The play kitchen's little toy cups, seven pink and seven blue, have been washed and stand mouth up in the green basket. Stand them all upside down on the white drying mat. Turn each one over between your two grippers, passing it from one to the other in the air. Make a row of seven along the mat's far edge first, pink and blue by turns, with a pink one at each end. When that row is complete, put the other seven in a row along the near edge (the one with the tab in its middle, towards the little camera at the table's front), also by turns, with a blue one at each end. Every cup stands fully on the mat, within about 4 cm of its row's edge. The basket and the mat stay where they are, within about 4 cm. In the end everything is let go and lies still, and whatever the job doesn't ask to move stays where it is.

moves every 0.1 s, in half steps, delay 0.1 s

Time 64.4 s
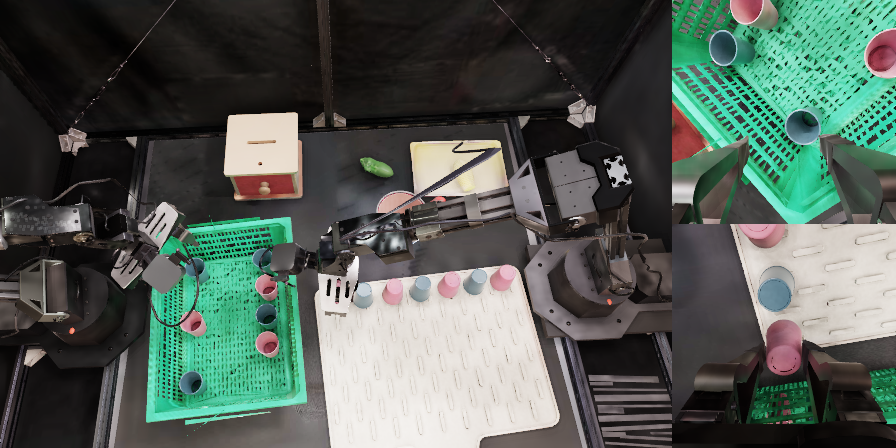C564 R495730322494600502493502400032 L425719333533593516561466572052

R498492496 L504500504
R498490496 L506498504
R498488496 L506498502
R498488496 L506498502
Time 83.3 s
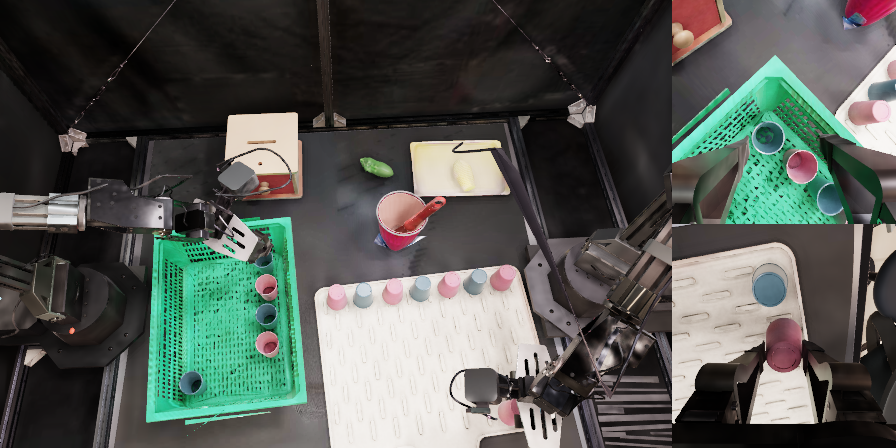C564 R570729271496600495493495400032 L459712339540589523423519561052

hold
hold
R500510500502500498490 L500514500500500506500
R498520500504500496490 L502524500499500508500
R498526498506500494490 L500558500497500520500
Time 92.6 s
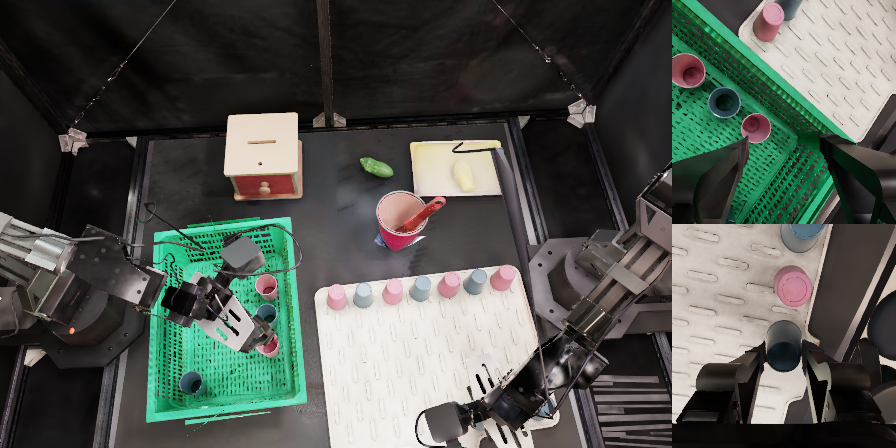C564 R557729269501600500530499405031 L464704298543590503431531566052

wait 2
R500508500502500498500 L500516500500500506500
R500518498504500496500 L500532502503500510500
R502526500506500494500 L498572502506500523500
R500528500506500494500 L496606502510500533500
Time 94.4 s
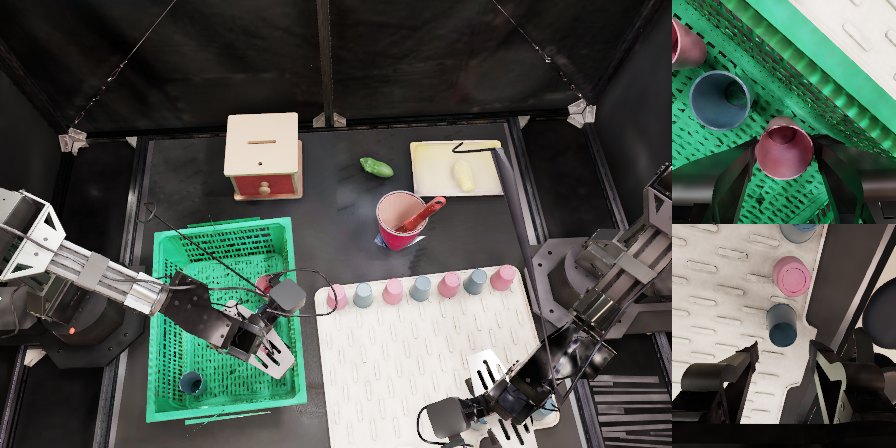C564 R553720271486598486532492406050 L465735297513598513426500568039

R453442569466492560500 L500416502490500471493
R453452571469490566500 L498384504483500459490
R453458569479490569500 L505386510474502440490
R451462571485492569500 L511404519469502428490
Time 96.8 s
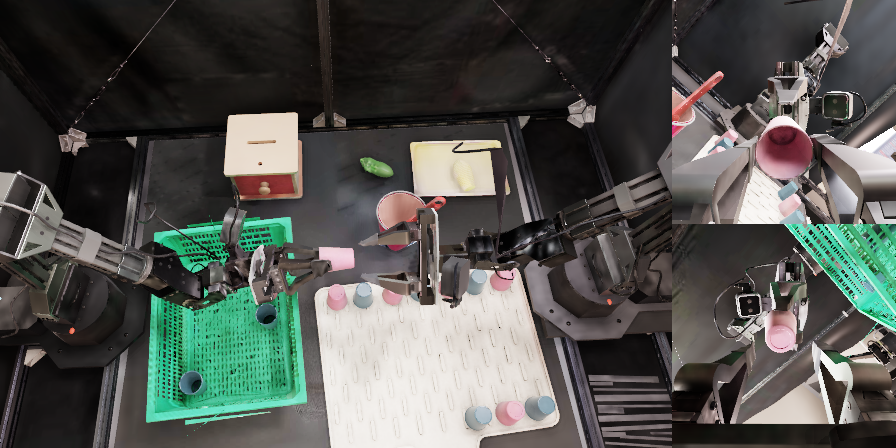C564 R504689322400500495504570428052 L492688321598488519495570571039

hold
hold
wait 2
R484500503500502500500
R467498506502506498500
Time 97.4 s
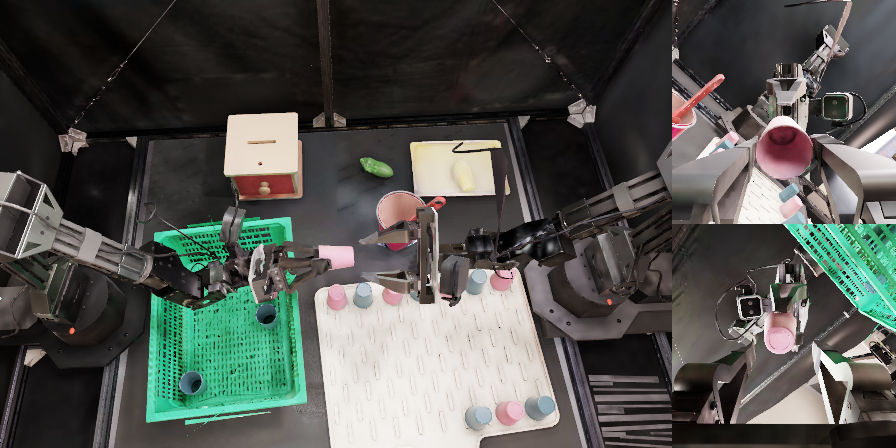C564 R503689322400500496503569428052 L492688321597488519495570571039

R462498505502504500493
R462500499502502500493
R476498496502500500485
R488496497502500500489
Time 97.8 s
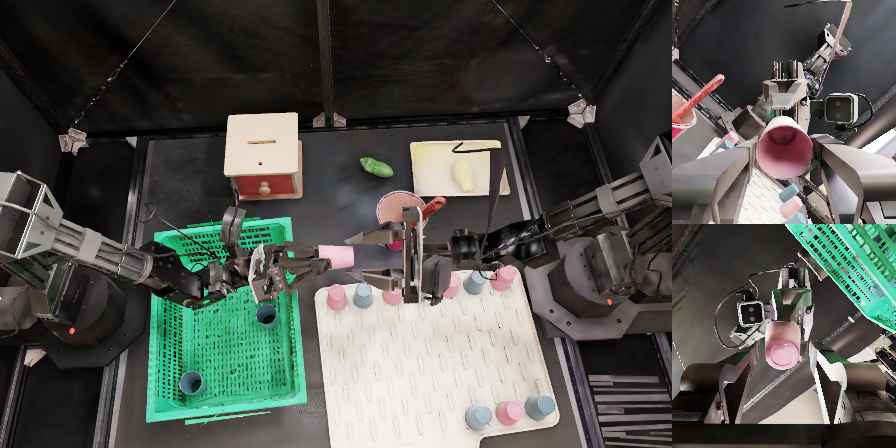C564 R497689323400500498502569428041 L492688322597488519495570571039

R496498498502500500483
R498500498502500500488
R498500498502500500492 L498500500500500500514
R498498498502500500492 L500502498500500500506
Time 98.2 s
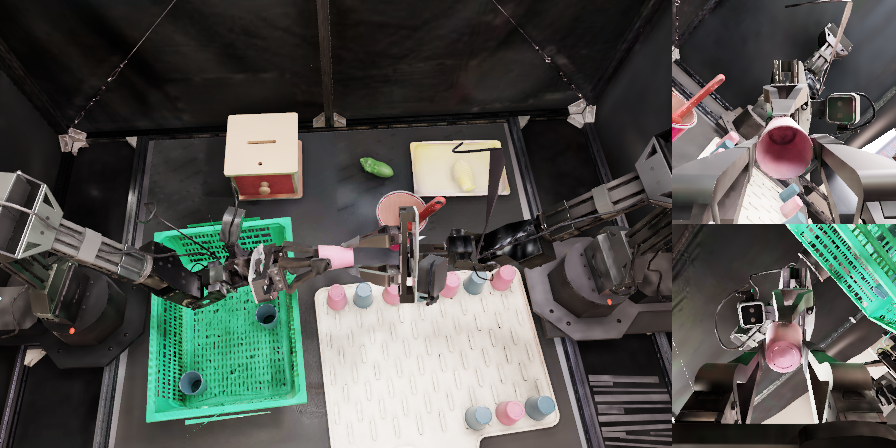C564 R497689323400500498501569428032 L492688322597488519495570571044

R516500495502498500492 L488502497500500502512
R533500492500496498490 L478502494500502502506
R559512460491488487490 L457504489495508512505
R577522429480478476490 L441506482491514519500
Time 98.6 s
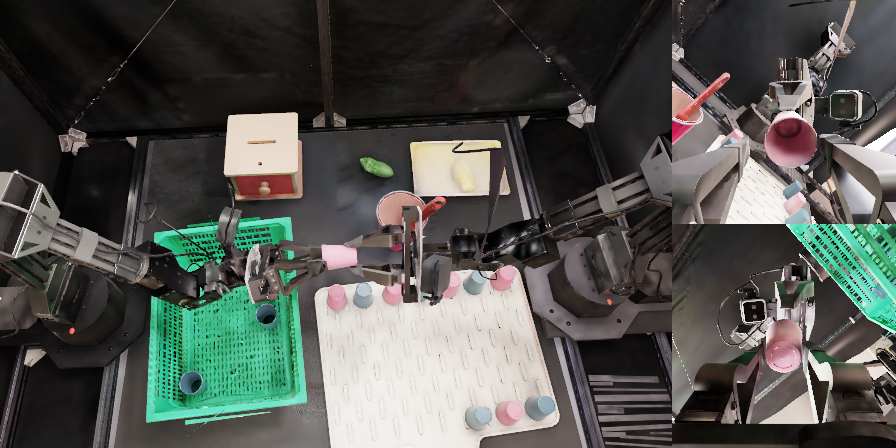C564 R502689320400504495506567426032 L487690321598493517493571570052

R583532408465474459490 L439508481484516531500
R579538410458476447490 L447512482481518539500
R575542411458482439490 L453516487483516543500
R573544413463484435490 L455520487489514545500
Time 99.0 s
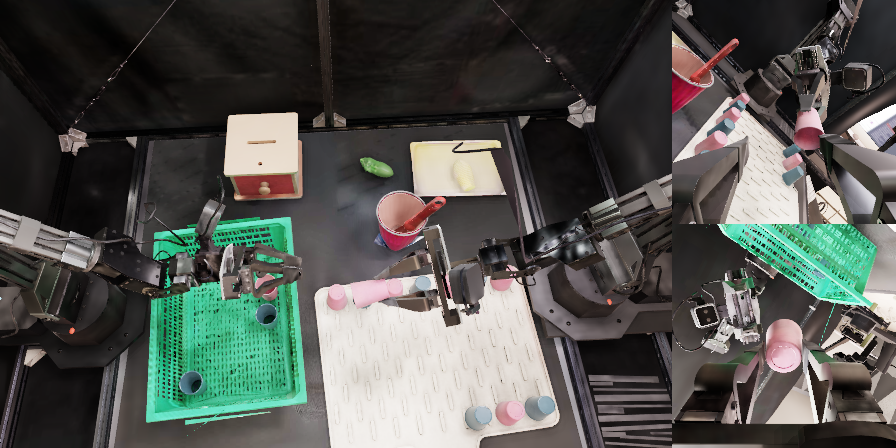C564 R515695304407531478533539414032 L478691318598517506483575564052

R567538409465488429490 L457524485494510550500
R565536411471492426490 L459524483496510552500
R563536410482498422490 L465518483500508552500
R563536412490502419490 L467518484504506552500
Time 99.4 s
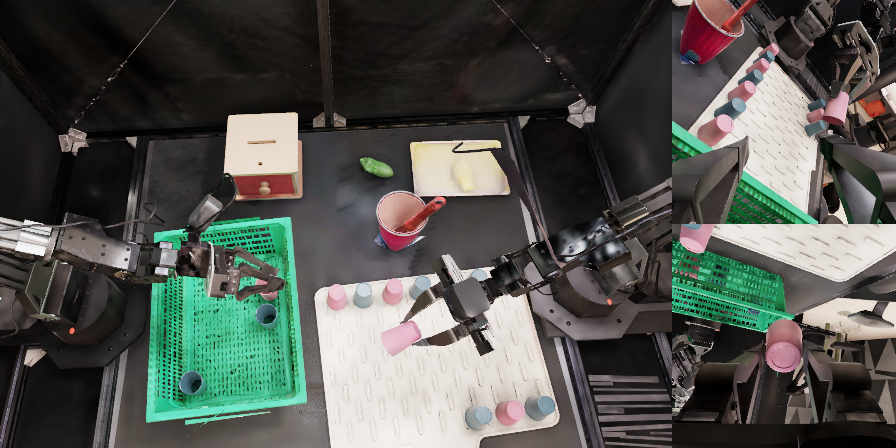C564 R526702289431565468545504411032 L470697315588548500463567565052

R560542416504506418490 L473518484508504555500
R560544420512510419490 L475518482512504555500
R560550422524512422490 L479520484516502553500
R558556422532512424490 L483522487516500553500
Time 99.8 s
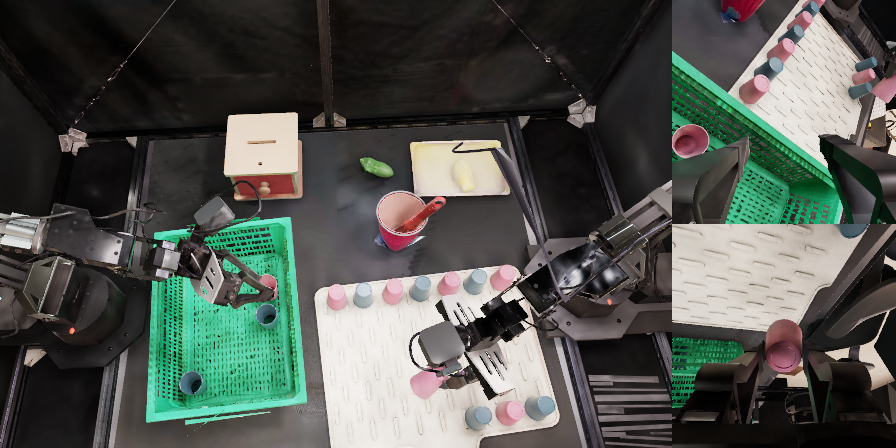C564 R537711275469593479534490407032 L464702313566575504445546570052

R549580435537506437490 L489526489517500545500
R542600449536500448490 L493526491515498539500
R526588472526498468490 L498522494510498525500
R513566487517498481490 L502516496505500516500
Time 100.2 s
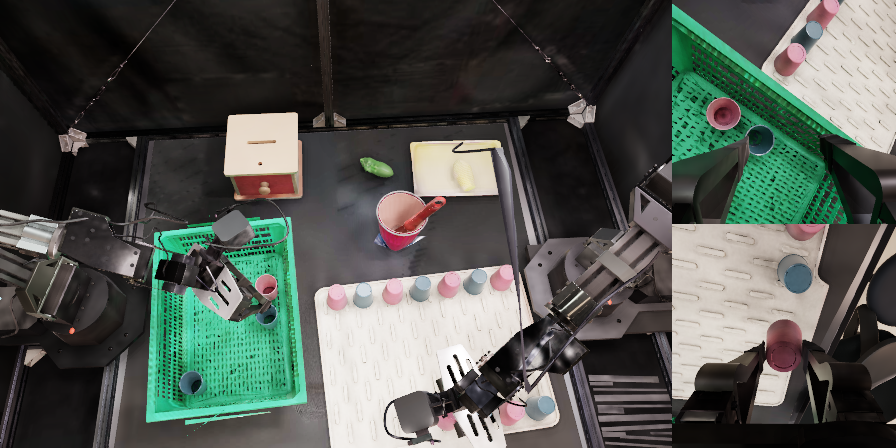C564 R543726267497600497530498405032 L462708311548587510437526573052

R502532496509500493490 L506504496502500506500
R500510500 L508498497
L508494497
R500496500 L508492497
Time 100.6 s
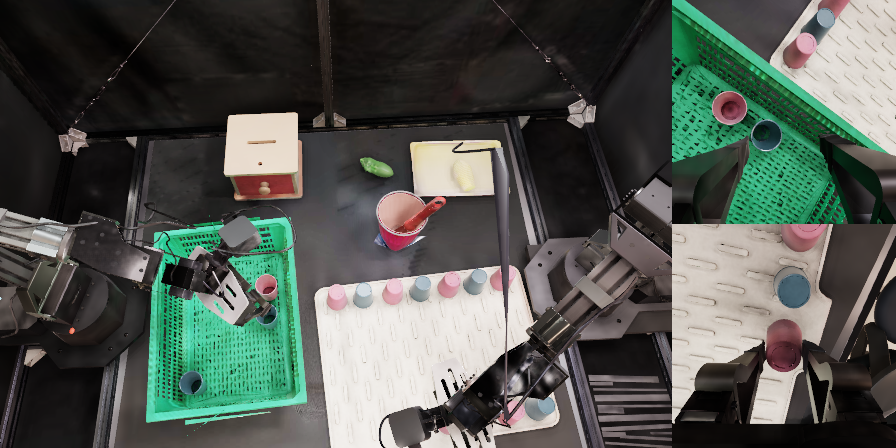C564 R543729267500600500530500405032 L462709311546588511436525573052

L508492497
R500496500 L508492497
R500496498 L506494496
R500496498 L504496498
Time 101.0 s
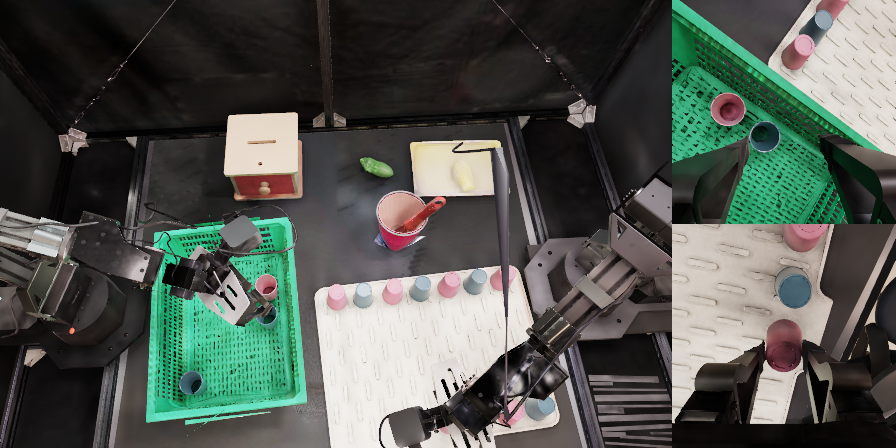C564 R543729267500600500530500405032 L463708311547588511437525573052

hold
hold
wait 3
R500508500502500498490 L500514500502500504500
R500518502504500496490 L500530500501500510500
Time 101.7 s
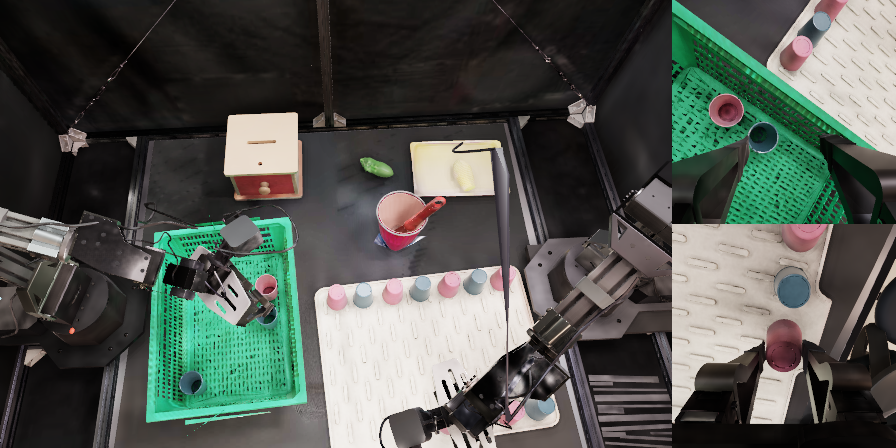C564 R543729267500600501530501405032 L463710311545588511436524573052

R500526502504500494490 L498566498504500522500
R500532500507500492490 L498594498506500533500
R500530500506500494490 L496600500505500534500
R500526500504500494490 L496594500506500533500
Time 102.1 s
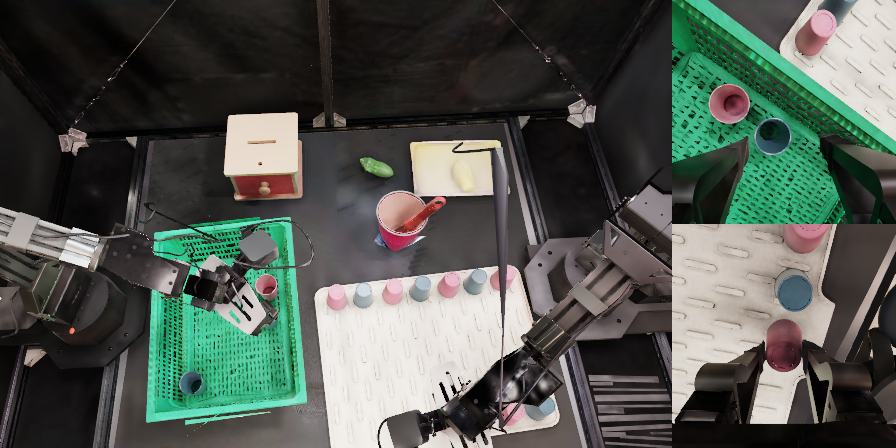C564 R543733267503600503530502405032 L463723311531594514433511573052

R500518500502500496514 L496572500504500524500
R498512500 L496554500503500516500
R498508502500500498510 L496536500503500512500
R498508500 L498526502501500508500
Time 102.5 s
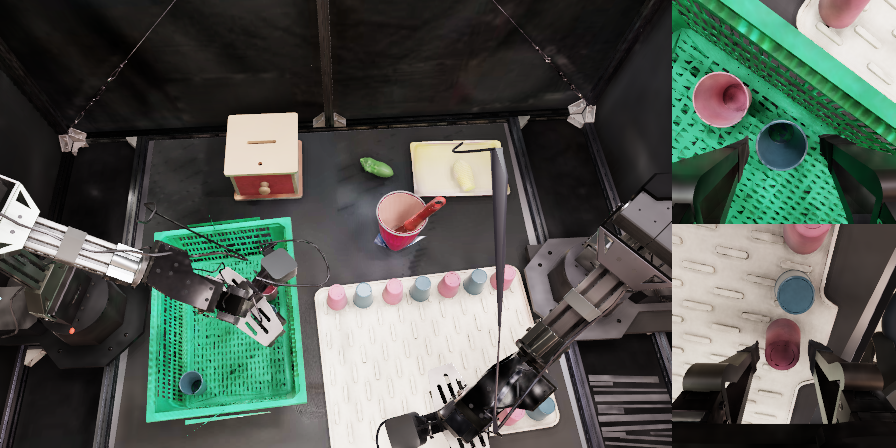C564 R543734267504600504530503405045 L463735311518597516432500574052

R498494502498500502500 L498512500500500504489
R498480502496500504500 L498504500500500502489
R493444512487500515500 L500500500500500500483
R491414519480500525500 L498500500500500500489
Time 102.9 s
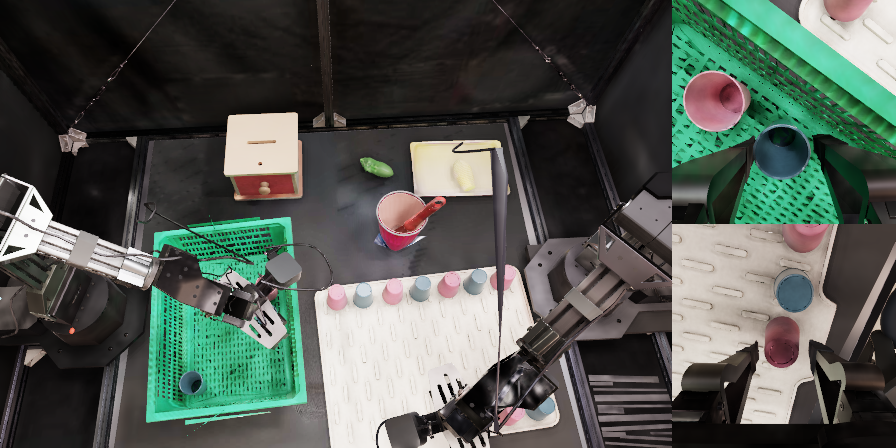C564 R543731266500600501530501405045 L463736311517597517432499574038

R481412545471494538507 L498482500498500494494
R471424564466490550507 L498466500499500490494
R467438572470488558505 L500424500494500473495
R465448572473488564500 L498394500491500463505
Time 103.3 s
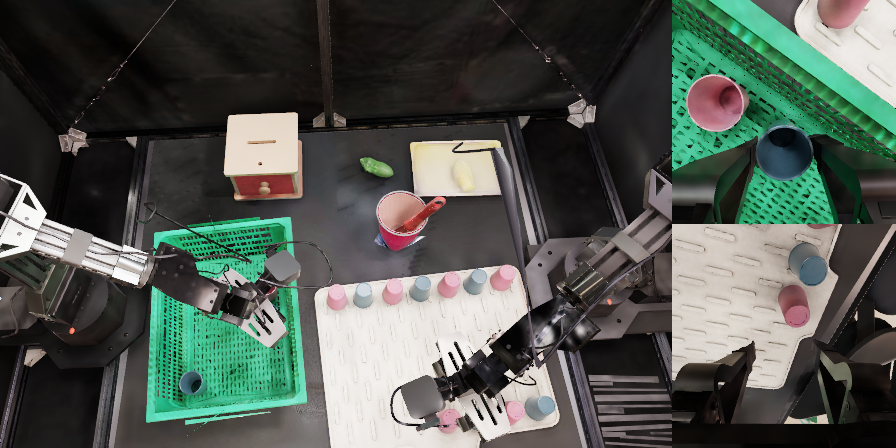C564 R538716274473594481537492408052 L464731311523596515433504574037

R469460570481486567500 L502394502482498445500
R465462572487488569500 L506410506475498434500
R464466576495492568500 L513426513473498426500
R464466578501496568500 L517434517476496422500
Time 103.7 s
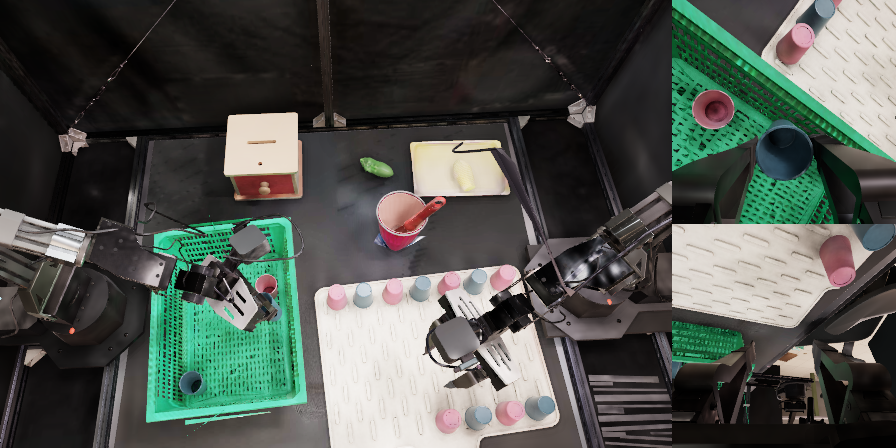C564 R531705287435569468549505413052 L466711311563578502443544570037

R462468579509500569500 L525436520482494420500
R458468583515502569500 L532436522486490419500
R456470587525508568500 L540438527494488421500
R454470587531512566500 L544438531499484426500
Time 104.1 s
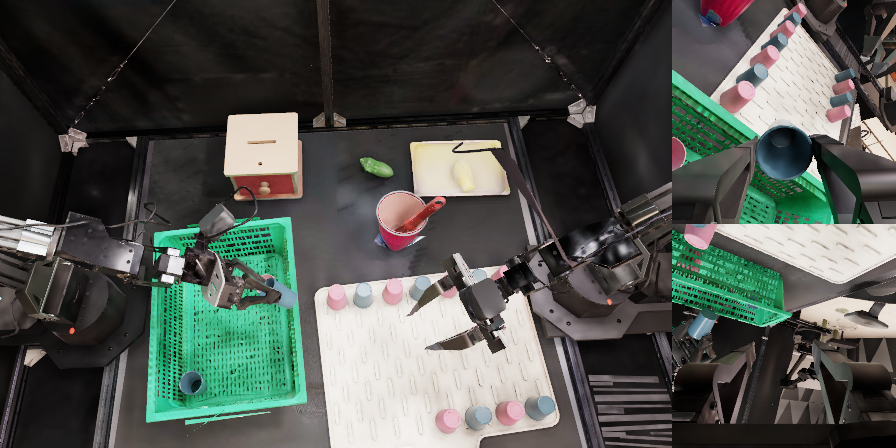C564 R524698299413540471543531415052 L472700313590544499467570564037

R449472591534518561500 L549448538507478432500
R447476594538522557500 L554454536515476435500
R439480592537524547500 L560464530522474441500
R431482587533526539500 L566466527526472444500
